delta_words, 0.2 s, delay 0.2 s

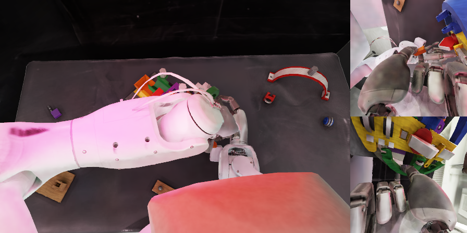R 114 689 322, -73 -6 68, -61 -39 -69, 13, tips -43 -84 195, -42 -103 195, -25 -78 97, -5 -81 91, 14 -87 81. L 97 625 171, -12 99 -12, 64 17 75, 10, tips -42 85 192, -43 104 192, -27 76 99, -5 79 94, 13 84 84. Camera 803, 0 93 37, 100 0 0

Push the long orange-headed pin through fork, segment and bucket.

R right 0 tipaway 0 close 13t500500500i500500500m500500500 L right 57 up 3 away 59 tipnear 3 ccw 1 tipleft 3 close 10t500499500m500500500
